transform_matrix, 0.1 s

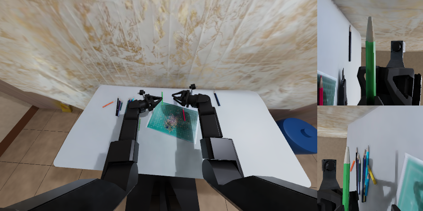R 558 -69 113, 43 84 -32, 2 -37 -93, 35. L 544 18 113, 43 -90 -7, 2 -7 100, 6. Base. Camera 218 27 594, 50 0 -87, 0 -100 0
right matrix: 0.904 0.017 0.426 0.558 -0.391 -0.366 0.844 -0.069 0.170 -0.930 -0.325 0.113; gripper: 0.035
left matrix: 0.904 0.017 0.428 0.544 0.428 -0.072 -0.901 0.018 0.016 0.997 -0.072 0.113; gripper: 0.006
base: 0.000 0.000 0.000

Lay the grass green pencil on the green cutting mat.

right matrix: 0.906 0.020 0.424 0.570 -0.413 -0.190 0.891 -0.055 0.098 -0.982 -0.164 0.121; gripper: 0.036
left matrix: 0.905 0.028 0.424 0.542 0.425 -0.017 -0.905 0.004 -0.018 0.999 -0.027 0.113; gripper: 0.000
